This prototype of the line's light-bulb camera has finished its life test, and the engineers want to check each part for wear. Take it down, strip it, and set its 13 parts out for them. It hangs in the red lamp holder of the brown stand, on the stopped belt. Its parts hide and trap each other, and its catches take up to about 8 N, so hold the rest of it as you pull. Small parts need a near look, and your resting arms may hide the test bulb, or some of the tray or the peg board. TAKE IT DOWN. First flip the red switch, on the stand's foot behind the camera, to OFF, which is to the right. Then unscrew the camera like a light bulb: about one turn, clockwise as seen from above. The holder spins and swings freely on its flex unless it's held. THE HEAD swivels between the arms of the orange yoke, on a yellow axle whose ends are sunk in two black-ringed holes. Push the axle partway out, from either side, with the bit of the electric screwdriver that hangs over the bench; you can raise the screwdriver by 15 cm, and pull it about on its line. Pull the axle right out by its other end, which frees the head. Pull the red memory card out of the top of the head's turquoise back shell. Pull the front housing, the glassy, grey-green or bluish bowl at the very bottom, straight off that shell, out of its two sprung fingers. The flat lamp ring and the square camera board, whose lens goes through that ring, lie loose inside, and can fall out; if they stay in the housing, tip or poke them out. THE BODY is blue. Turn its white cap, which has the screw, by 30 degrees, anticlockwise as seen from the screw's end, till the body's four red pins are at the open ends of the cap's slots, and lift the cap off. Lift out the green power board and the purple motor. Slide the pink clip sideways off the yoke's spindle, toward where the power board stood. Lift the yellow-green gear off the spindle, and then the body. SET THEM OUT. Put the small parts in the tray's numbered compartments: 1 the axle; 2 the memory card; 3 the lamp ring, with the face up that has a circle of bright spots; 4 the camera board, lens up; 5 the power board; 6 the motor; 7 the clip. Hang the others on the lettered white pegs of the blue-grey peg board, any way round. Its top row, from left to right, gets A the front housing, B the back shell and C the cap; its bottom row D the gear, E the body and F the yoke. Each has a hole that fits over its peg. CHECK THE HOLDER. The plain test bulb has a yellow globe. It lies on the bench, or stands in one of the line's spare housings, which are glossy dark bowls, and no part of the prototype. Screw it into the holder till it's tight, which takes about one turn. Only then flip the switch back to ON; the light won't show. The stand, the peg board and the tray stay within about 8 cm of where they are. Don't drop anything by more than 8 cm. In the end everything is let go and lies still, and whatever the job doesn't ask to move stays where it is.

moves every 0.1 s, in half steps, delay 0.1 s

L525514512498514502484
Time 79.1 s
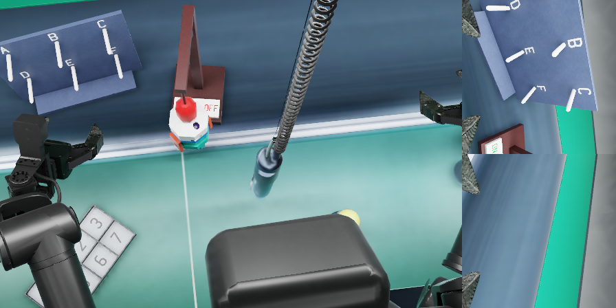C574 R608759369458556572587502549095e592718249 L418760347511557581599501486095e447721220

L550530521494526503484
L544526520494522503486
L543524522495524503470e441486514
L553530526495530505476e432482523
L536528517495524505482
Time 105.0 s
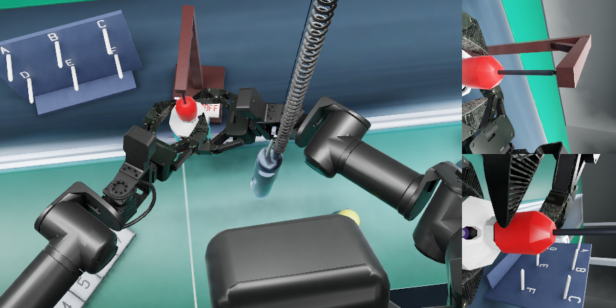C574 R472765346407534514515500599080e587706281 L481747347546533582587499451059e407701223

R498500498500490500490 L495500503500534502500
R500500500500490500490 L495500503502534502500
R500500498500490500490 L496502501502534502500
R500500498500490498490 L496502501500534502500
R498500498500490498490 L496502501500534502500
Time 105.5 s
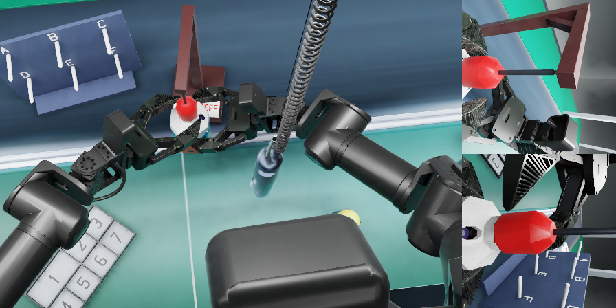C574 R472765346406534506507500600080e583705284 L481747346570534563567500425059e403697230

R498500498500490500490 L497500504502534502500
R500500498500490500490 L499500504500534500500
R500500498500490500490 L497498504500534500500e523514550
R500500500502490500490 L497500506502534500500e529514555
R498500498502490500490 L499498508502534500500
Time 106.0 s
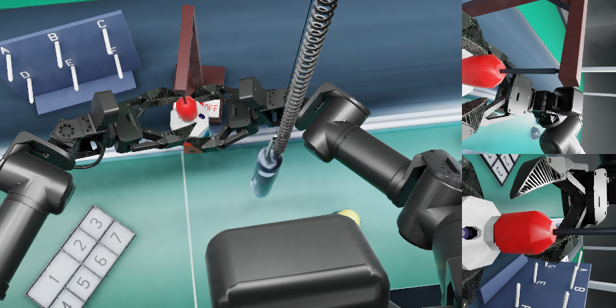C574 R472765345406534498498500600080e580704286 L482747345587534535538500407059e406698242

R498500498500492498490 L497498506500534502492
R500500498500490498490 L499496506500534500492
R500500498500494500490 L499498508502520500493
L499500510
Re501494508
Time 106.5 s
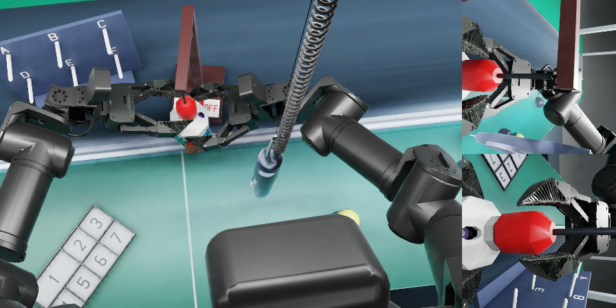C574 R471765345406534493492499600080e576702288 L482746345593534513514501401052e413699255

Re501494508 L501502496
R504502501 L503502496
R504500503 L501502496
hold
hold
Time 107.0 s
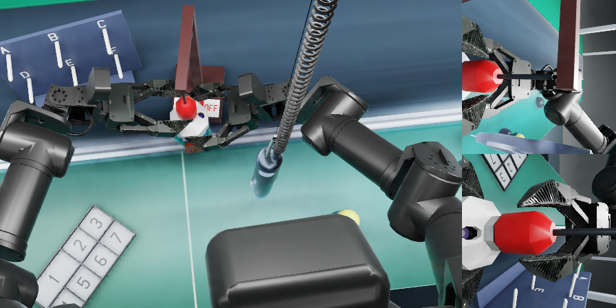C574 R471765345406534493492499600080e576702289 L482746345593534513513501401051e413699256

hold
hold
hold
L500502500498500500477
L500500500498500500477
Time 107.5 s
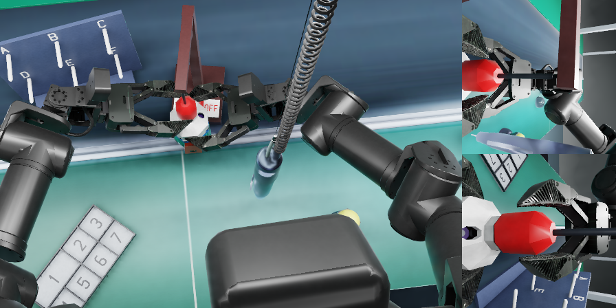C574 R471765345406534493492500600080e576702289 L481747345593534513513501401049e413699255

L502500502500498500482
L502498500500500500488
L502498500500500500488
L502498500500500500488
R500500502500504500490 L502498502500484500490
R500500502500508500490 L501498504500468500490
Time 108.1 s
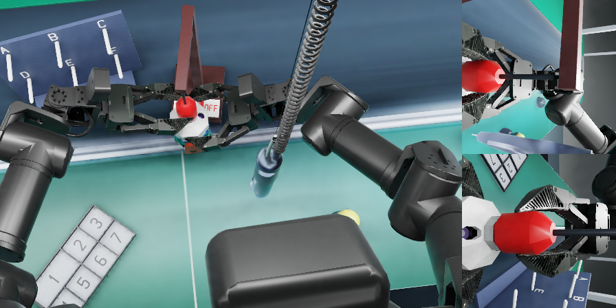C574 R471765345406534493493499600080e576702289 L481747346593535515516500401040e412699254

R501504496498508500490 L500502498500464498490
R501504496498508500490 L498502498500464498490
R498502498500508500490 L498500498500464500490
R498502498500508500490 L498500498498464500490
R499502496500508500490 L498500498498464500490
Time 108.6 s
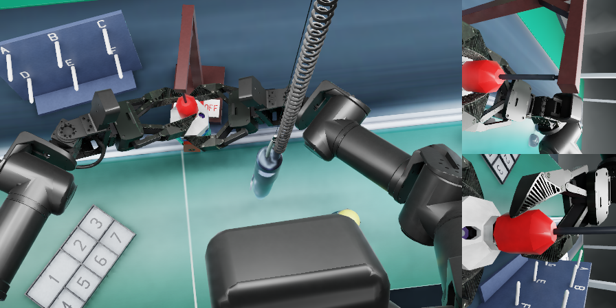C574 R471765346406534500500499600080e581703287 L481747347583534545547501412040e406698239

R500502498500508500490 L496500499500464500490
R498502498500508500490 L496498499500462498490e503510450
R499500496500508500490 L496498499500462498490e511514451
R501500496500508502490 L496498499500464500490
R501500496500508502490 L496498499500464500490
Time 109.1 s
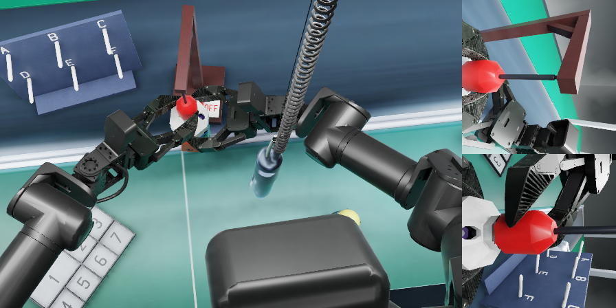C574 R471766347407535508508499600080e584704285 L480747348563534570575500433040e405700227

R500502498498510500490 L496498499500464500490
R501502496498510500490 L496498499500464498490
R501500496500508500490 L496498499500464498490
R500502498500508500490e512500498 L496498499500462500490
R500502498500508500490 L496498499500462500490
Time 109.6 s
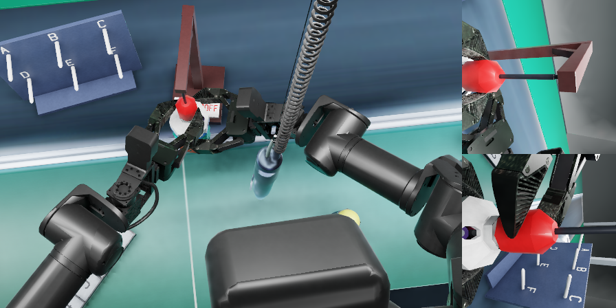C574 R471766347407534516517500599080e587705283 L479747348536534587593500462040e412706220

R502502498500508500490 L496498499500464500490
R502502498500508500490 L496498499500464500490e570540479
R502502498500508500490 L496498499502462500490e577540483
R502502498500508500490 L496498499500462498490
R502502498500510500490 L498498500500464498490
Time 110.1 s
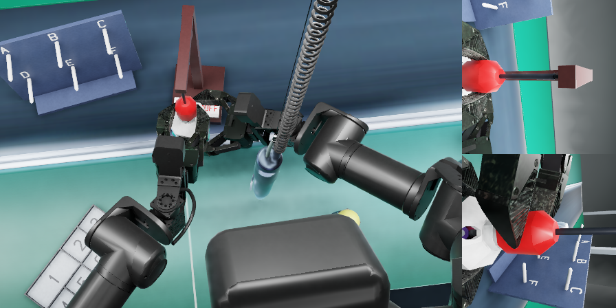C574 R471766347409534523524499597080e589705282 L478747348504534594600501496040e429715216

R502502500500510500490 L496498499500464500490
R502502498500508500490 L496498499500462500490
R504502501500510500490 L498498500502462500490
R504502501500510500490 L498498500502462498490
R504502501498508500490 L498498500500464498490
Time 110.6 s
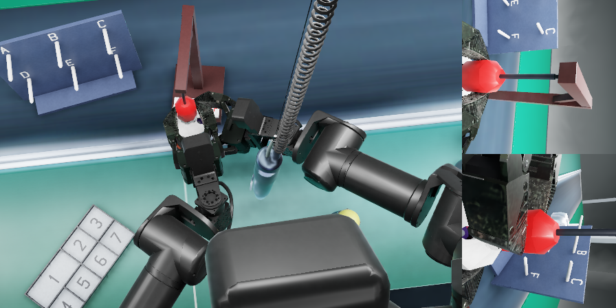C574 R471766348411534530532499595080e590706279 L477747348472534590595501530040e448721217

R504502501498508500490 L496498499500464500490e546506545
R504502503500506500490 L498498502500478500490e515504536
R504502503 L499498504
hold
hold
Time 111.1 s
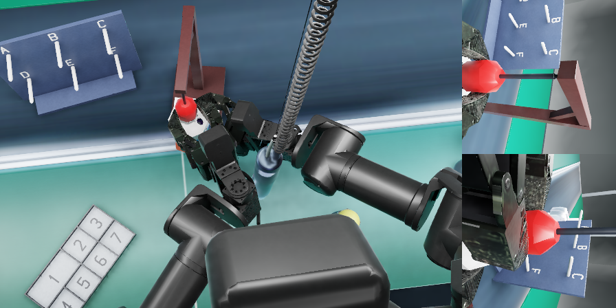C574 R472766348412534534536500593080e591707278 L476747348455534582588500548040e457723223

hold
L500498502500500500520
L498498502500500500520
L498500500500500500517
L498502500500500502507
hold
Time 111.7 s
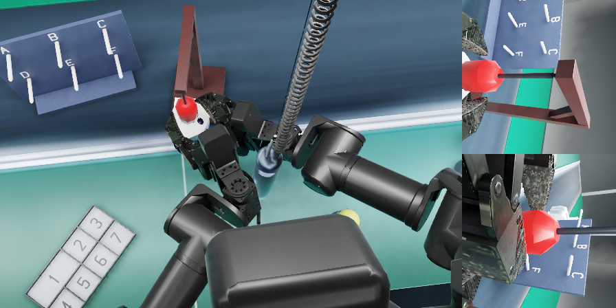C574 R472766348412534534536500593080e591707278 L476746348455534583588500548058e456723223

hold
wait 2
R500500498500496500490 L502500500500516500500
R500500498500494500490 L504500501500532500500
R500500500500492498490 L496500497500534500500
R498500500500490498490 L496500497500534500500e406480491
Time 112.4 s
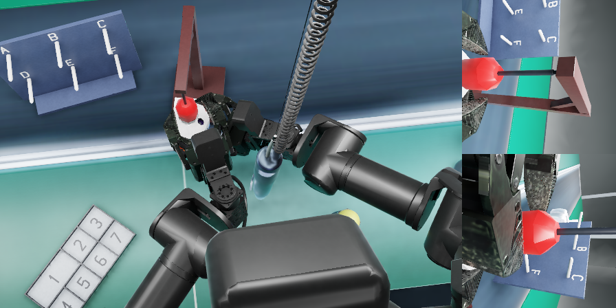C574 R472766348411534532534500594080e591707278 L477747349468534589594500534059e448721221

R498500500500490500490 L498500498500536502500e408474495
R498500500500490500490 L500496502502538502500
R498500500500490500490 L500496500502536500500
R498500500500492500490 L496498497502534502500
R498500500500492500490 L498500498500536502500
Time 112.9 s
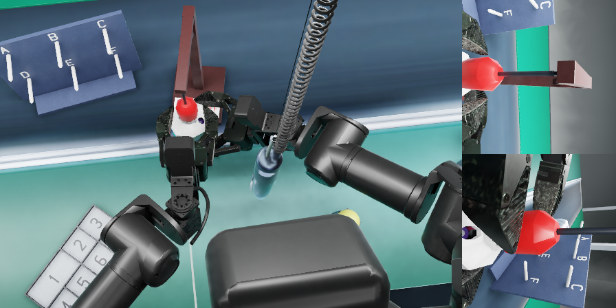C574 R472766347409534524525500597080e590706281 L479747348500534594600500500059e426715220

R498500500500490500490 L498500500500536502500
R498500500500490500490 L495496503502534502500
R500500500500492498490 L495496503502534500500
R500500500500492498490 L494498501500534500500
R498500500500490500490 L494498501500536502500
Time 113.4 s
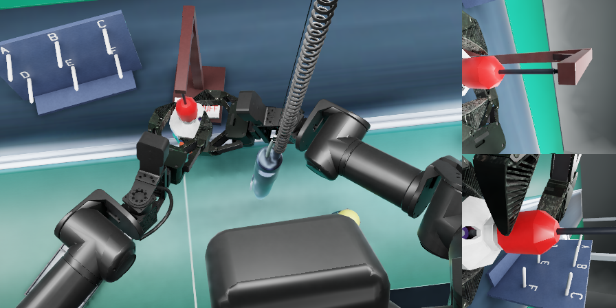C574 R472766346408534517518500598080e588705283 L480747348532534588594499466059e411705221

R498500500502490500490 L495496503502536502500
R498500500502490500490 L493496505502534502500e479482517
R498500498500490500490 L495498503500534502500e487486518
R498502500500492498490 L493498505502534500500
R498500500500490498490 L493496505502534500500
